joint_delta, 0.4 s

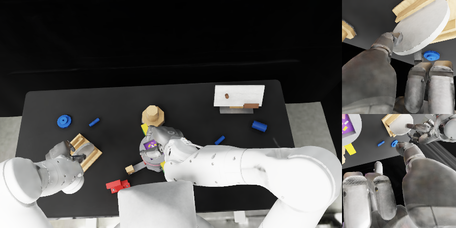R joints 155 -20 -47 126 -3 -32 -33, 388 27 296, 3 51 -86, -90 39 20, 40, tips -58 -67 200, -54 -115 198, -30 -76 98, -10 -80 91, 9 -86 81. L joints 138 -21 -92 114 3 -47 -11, 446 310 120, 18 -18 -97, 61 79 -4, 31, tips -46 76 193, -45 115 193, -25 80 97, -5 82 92, 13 87 82. Camera 69 -34 1240, 41 -3 -91, -10 -99 -2

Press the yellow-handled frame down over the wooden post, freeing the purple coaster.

R500500500500500500500503t500499500i500500500 L598506477538500550488510t498496501i498505501
